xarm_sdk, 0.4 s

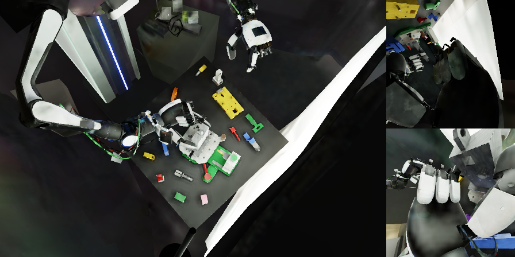R 501 -52 151, 87 19 -45, 20 -98 -3, 63, tips 35 118 71, 38 30 79, 22 74 5, 36 74 -9, 47 74 -25. L 416 241 146, 9 -88 -46, 98 -1 22, 62, tips 43 -115 77, 41 -27 81, 28 -73 16, 41 -70 3, 56 -67 -11. Camera 691 -271 1244, -19 19 -96, 70 71 0
right.set_servo_cartesian([501.1, -51.5, 151.0, -176.8, -63.1, 8.6])
right.set_gripper_position(569)
right.move_thumb(34.5, 118.1, 70.9)
right.move_index(38.4, 29.8, 78.6)
right.move_middle(21.7, 74.2, 4.8)
right.move_ring(36.2, 73.7, -9.3)
right.move_little(47.1, 74.0, -25.0)
left.set_servo_cartesian([416.1, 241.2, 146.3, 154.8, 59.2, 67.2])
left.set_gripper_position(553)
left.move_thumb(42.9, -115.4, 77.0)
left.move_index(41.0, -27.3, 81.0)
left.move_middle(27.9, -72.7, 16.4)
left.move_ring(41.3, -70.2, 2.7)
left.move_little(55.8, -67.4, -11.4)

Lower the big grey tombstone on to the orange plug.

right.set_servo_cartesian([496.6, -52.9, 139.7, -183.9, -60.3, 15.1])
right.set_gripper_position(171)
right.move_thumb(34.6, 118.0, 70.9)
right.move_index(38.4, 29.9, 78.6)
left.set_servo_cartesian([416.1, 241.1, 146.2, 154.8, 59.2, 67.1])
left.set_gripper_position(529)
left.move_thumb(42.8, -115.6, 77.0)
left.move_index(41.0, -27.2, 81.0)
